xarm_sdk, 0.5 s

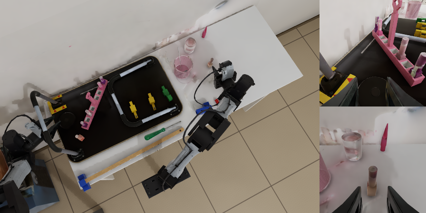R 341 -692 88, 95 -9 -30, -8 -100 5, 32. L 441 74 99, 41 -87 -26, -91 -42 0, 36. Camera 15 -224 1249, 23 -12 -97, -45 -89 0
right.set_servo_cartesian([341.1, -692.5, 87.7, 169.9, -72.4, 5.0])
right.set_gripper_position(280)
left.set_servo_cartesian([441.4, 73.7, 98.7, 179.7, -74.9, -64.6])
left.set_gripper_position(311)

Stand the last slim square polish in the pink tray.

right.set_servo_cartesian([344.2, -692.9, 73.7, 179.4, -71.9, -4.4])
right.set_gripper_position(279)
left.set_servo_cartesian([441.3, 73.7, 98.8, 179.7, -74.9, -64.7])
left.set_gripper_position(315)
